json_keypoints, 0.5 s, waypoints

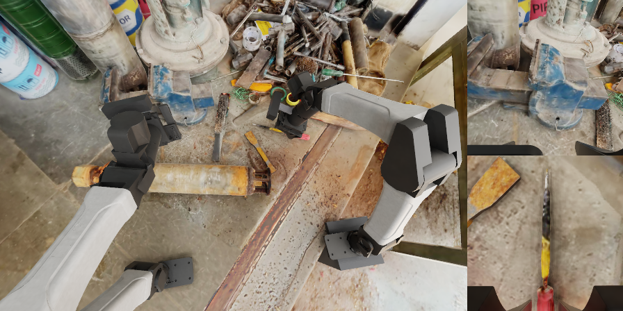R 397 -197 17, 11 23 -97, 91 -41 1, 32. L 404 238 168, 90 0 -43, 5 -99 10, 74. Camera 98 70 663, 35 -5 -94, -14 -99 0
{"right": {"points": [383.4, -225.5, 133.1, 373.1, -186.5, 17.1, 420.8, -208.2, 17.4]}, "left": {"points": [295.6, 238.1, 219.1, 406.2, 191.3, 172.4, 401.7, 284.7, 162.9]}}

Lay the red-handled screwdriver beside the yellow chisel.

{"right": {"points": [365.8, -221.6, 170.8, 380.6, -186.2, 56.6, 398.7, -195.8, 57.9]}, "left": {"points": [295.6, 238.1, 219.1, 406.2, 191.5, 172.4, 401.7, 284.6, 163.0]}}
